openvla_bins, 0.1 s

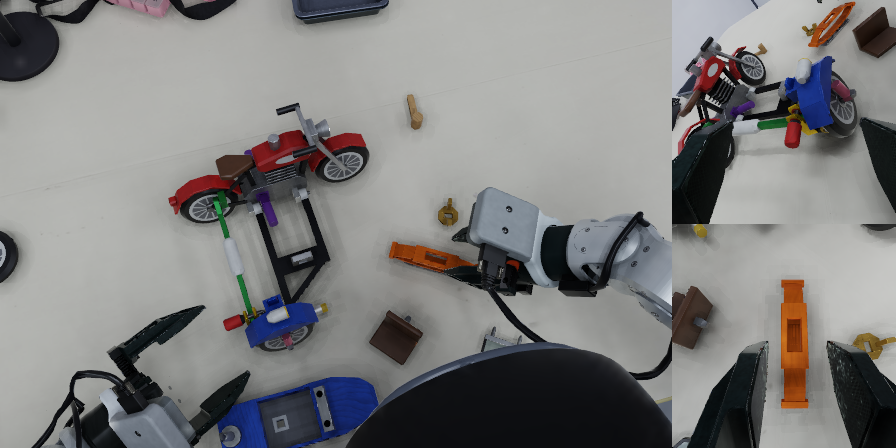R 123 31 659, -69 5 73, 27 -91 33, 33. L -109 113 602, 72 -56 41, 49 83 26, 74. Camera 684, 0 -34 -94

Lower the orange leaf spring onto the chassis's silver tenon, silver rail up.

128 128 128 128 128 128 102 128 128 128 128 128 128 231
